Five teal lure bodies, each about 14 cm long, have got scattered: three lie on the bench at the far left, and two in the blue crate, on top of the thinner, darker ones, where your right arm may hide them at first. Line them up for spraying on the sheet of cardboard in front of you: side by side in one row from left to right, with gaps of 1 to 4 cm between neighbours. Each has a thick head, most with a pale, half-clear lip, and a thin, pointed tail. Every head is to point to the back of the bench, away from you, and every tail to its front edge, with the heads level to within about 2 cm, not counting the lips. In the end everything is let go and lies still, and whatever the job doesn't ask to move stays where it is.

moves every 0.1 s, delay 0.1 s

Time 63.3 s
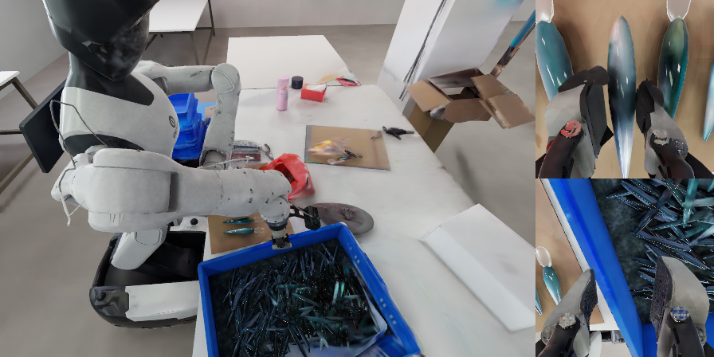C546 R508674345516599500506499400040e447564309 L470710405537592492507488401019e458597468

L498508501
L499508500e500499493
L498509501e500499493
L500505501
L500505501
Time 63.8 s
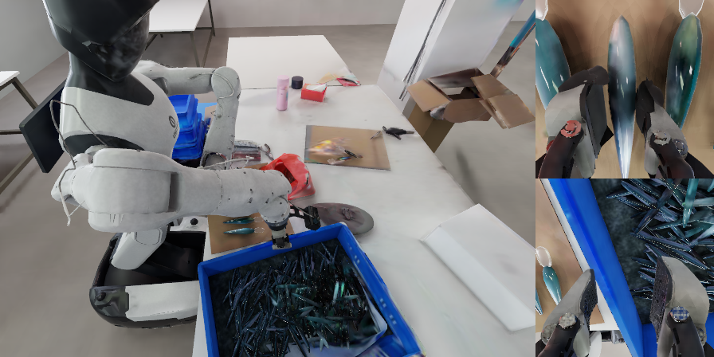C546 R508674345516599500506499400040e447564309 L469714405537593492507488401019e458599466

L499506500
L498507500
L498504499
L498502499
hold
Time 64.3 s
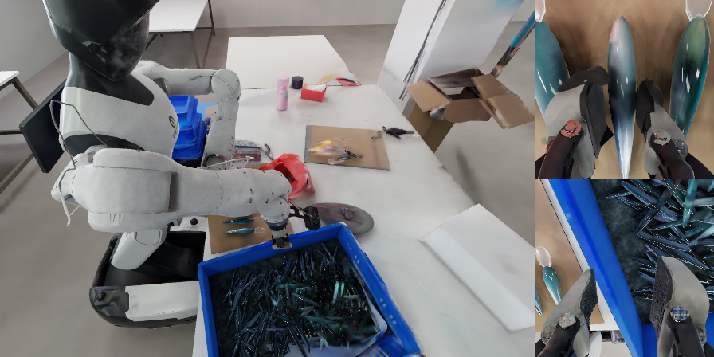C546 R508674345516599500506499400040e447564309 L469716405537593492507488401019e458600465

hold
L499500500500500501523
L499500500500500501523
L500499500500500500519
hold
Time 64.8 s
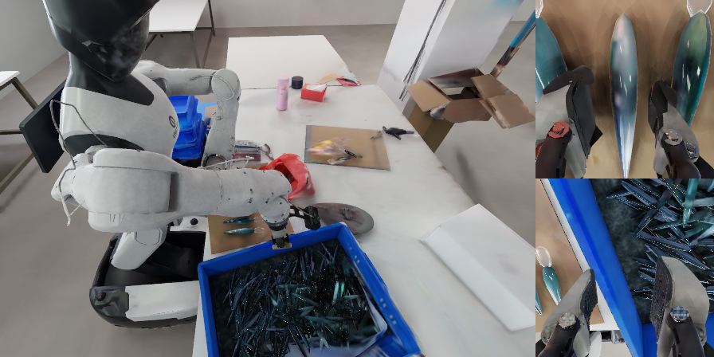C546 R508674345516599500506499400040e447564309 L469716405536593492507488401037e458600465

L501487500
L500476500
L504461501
L505451503
L510446504499500501500
